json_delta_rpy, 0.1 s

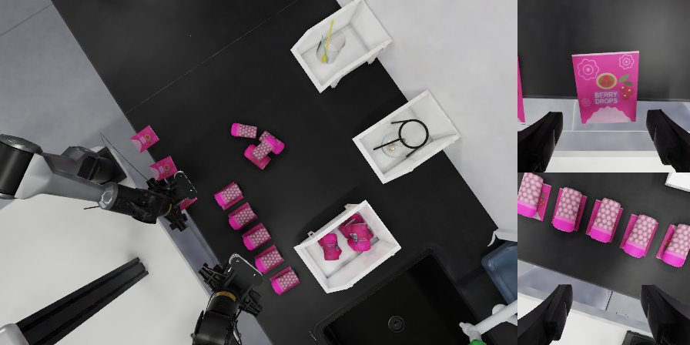R 179 -154 148, 19 10 -98, 32 -95 -3, 60. L 122 95 16, 0 1 -100, 1 -100 -1, 74. Camera 336 -26 935, 4 6 -100, 82 -57 0

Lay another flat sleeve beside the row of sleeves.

{"right": {"grip": 0.60}, "left": {"position": {"x": 0.1, "y": -0.4, "z": -1.0}, "grip": 0.74}}
